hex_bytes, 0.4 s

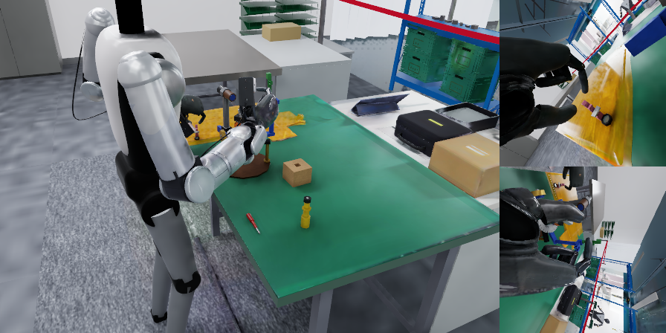R 12 443 1217, -39 -15 91, 89 -29 34, 30, tips 71 132 67, 40 132 143, 26 99 68, 2 107 72, -20 113 68. L -224 693 1531, 8 90 43, -99 11 -4, 27, tips 50 -125 89, 6 -129 146, -8 -97 68, -29 -99 69, -49 -97 67. Camera 768, 0 51 86, 100 0 0

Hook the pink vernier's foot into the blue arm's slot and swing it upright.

800800800800800800ABB8008008008008008008008008008008008008008008007FB80B8F0800800800C737F07F57DD800800800800800800800800800800800800
